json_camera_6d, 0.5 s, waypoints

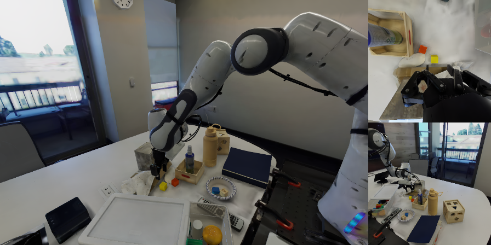R -115 265 788, 1 93 37, -40 35 -85, 64. Camera 625, -2 -93 -36
{"arm": {"position": [-0.115, 0.265, 0.788], "rotation": [0.918, 0.137, -0.372, -0.397, 0.349, -0.849], "gripper": 0.064}}

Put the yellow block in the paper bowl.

{"arm": {"position": [-0.119, 0.321, 0.813], "rotation": [0.920, 0.136, -0.367, -0.392, 0.350, -0.851], "gripper": 0.063}}
